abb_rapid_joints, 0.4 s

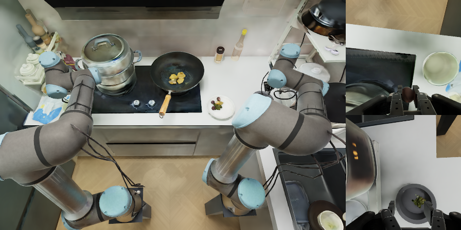R joints 54 -78 101 -120 -101 -32, 521 -553 191, 0 -22 -98, 8 97 -22, 55. L joints 103 -73 95 -124 -93 9, 592 539 186, 20 0 -98, -6 100 -1, 22. Camera -97 48 1067, 50 -2 -87, -5 -100 0
T_ROB_R: MoveAbsJ [54.0,-78.0,100.5,-119.9,-100.6,-32.1], vmax, fine, tool0;
T_ROB_R: g_MoveTo 55.5;
T_ROB_L: MoveAbsJ [103.0,-72.8,95.5,-123.6,-92.8,9.0], vmax, fine, tool0;
T_ROB_L: g_MoveTo 22.0;

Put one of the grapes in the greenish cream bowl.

T_ROB_R: g_MoveTo 55.9;
T_ROB_L: MoveAbsJ [113.7,-63.3,96.1,-133.8,-95.1,18.6], vmax, fine, tool0;
T_ROB_L: g_MoveTo 21.8;
